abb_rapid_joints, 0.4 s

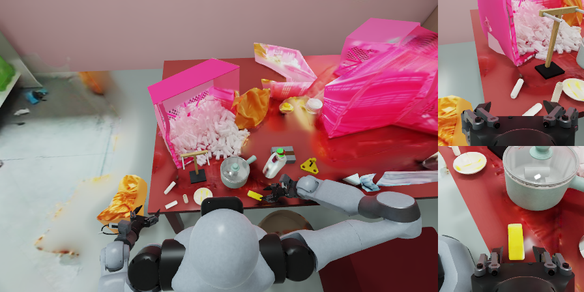R joints -116 -17 45 112 61 -9 -23, 376 -248 60, 28 50 -82, 87 -49 0, 53. L joints 120 -72 -70 -138 -28 30 28, 301 316 148, 79 -24 -56, -26 -96 3, 90. Camera -115 19 1256, 56 -4 -83, -6 -100 0
T_ROB_R: MoveAbsJ [-116.3,-16.6,44.7,111.6,61.4,-9.1,-22.7], vmax, fine, tool0;
T_ROB_R: g_MoveTo 52.8;
T_ROB_L: MoveAbsJ [120.4,-71.5,-70.0,-137.5,-27.6,29.6,28.0], vmax, fine, tool0;
T_ROB_L: g_MoveTo 89.8;

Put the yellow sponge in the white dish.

T_ROB_R: MoveAbsJ [-118.7,-18.7,45.8,111.2,61.9,-8.1,-21.8], vmax, fine, tool0;
T_ROB_R: g_MoveTo 52.2;
